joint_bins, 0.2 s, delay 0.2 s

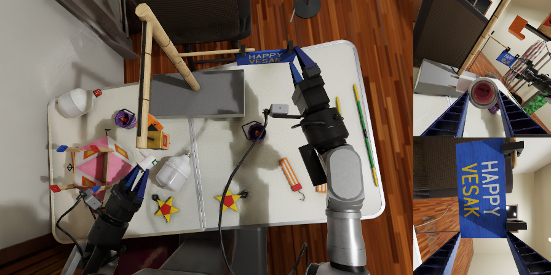R joints -11 -34 -1 -86 63 -18 -81, 559 -304 270, 93 37 -10, 11 -2 99, 74. L joints 41 21 -19 -125 -30 -21 21, 276 109 250, 90 -44 0, -36 -73 58, 46. Camera 284 -201 903, 11 19 -98, 0 -98 -19

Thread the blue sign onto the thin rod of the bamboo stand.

128 128 130 127 129 130 129 82 128 128 128 128 128 128 128 3
